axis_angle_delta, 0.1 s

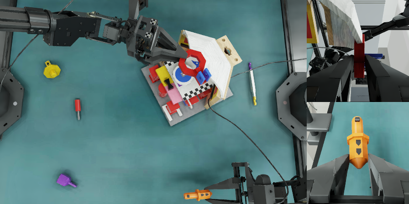R -245 -151 65, -6 92 -40, 100 4 -4, 22. L 67 -58 234, -31 -95 0, 0 0 100, 12. Camera -158 14 784, 21 -3 -98, 0 -100 3

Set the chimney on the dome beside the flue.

right position: -1.9 0.0 6.9; rotation: 0.21 0.96 0.16 11.2; gripper: 0.0
left position: 0.0 0.0 0.0; gripper: 0.0
